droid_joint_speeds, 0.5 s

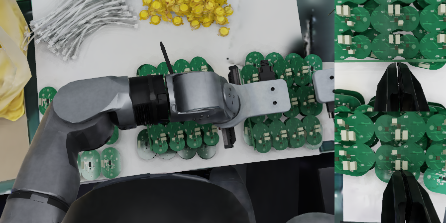R joints -43 -77 70 33 26 -31 61, 212 -268 26, -3 43 -90, 100 8 0, 0. L joints -79 1 -75 16 -67 65 2, 197 -139 29, 3 -41 -91, -100 -8 0, 0. Camera 100 -2 726, 15 -1 -99, -6 -100 0

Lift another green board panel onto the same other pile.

[-0.01, -0.03, -0.01, -0.06, 0.01, 0.03, 0.02, 1.00, -0.03, -0.03, 0.03, 0.02, -0.01, 0.03, 0.00, 1.00]
